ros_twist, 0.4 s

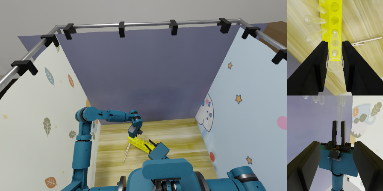R 373 29 232, 75 67 -1, -67 75 -2, 40. L 460 117 216, -1 -2 -100, -85 53 -1, 15. Camera -77 71 1258, 68 -3 -73, -5 -100 -2

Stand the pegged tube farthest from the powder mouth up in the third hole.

right_twist: {linear: {x: 0.000, y: 0.000, z: 0.000}, angular: {x: 0.00, y: 0.00, z: 0.00}}
right_gripper: {position: 0.040}
left_twist: {linear: {x: -0.001, y: 0.000, z: -0.044}, angular: {x: 0.00, y: 0.00, z: 0.00}}
left_gripper: {position: 0.009}
